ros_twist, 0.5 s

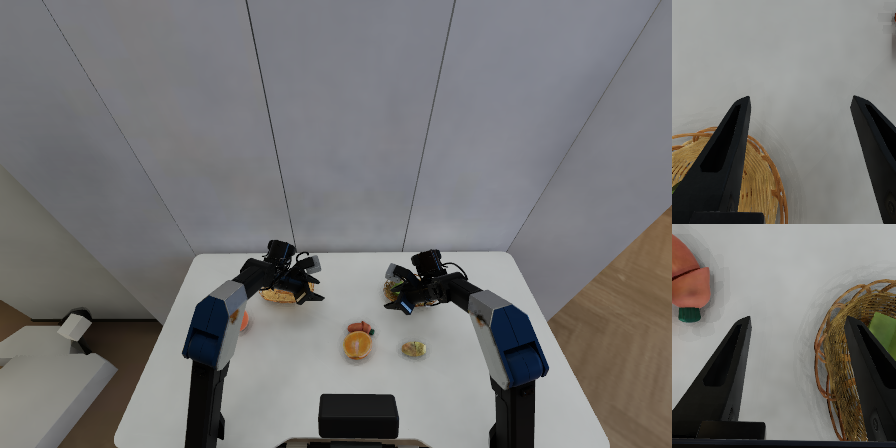R 407 -119 88, 28 58 -76, 89 -45 -1, 57. L 425 100 97, 20 -67 -71, -95 -32 3, 60. Camera -47 11 863, 70 4 -71, 3 -100 -3

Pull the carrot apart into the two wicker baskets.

right_twist: {linear: {x: -0.097, y: 0.073, z: -0.016}, angular: {x: 0.14, y: -0.06, z: 0.58}}
right_gripper: {position: 0.057}
left_twist: {linear: {x: -0.071, y: -0.104, z: -0.008}, angular: {x: -0.27, y: -0.10, z: -0.51}}
left_gripper: {position: 0.060}
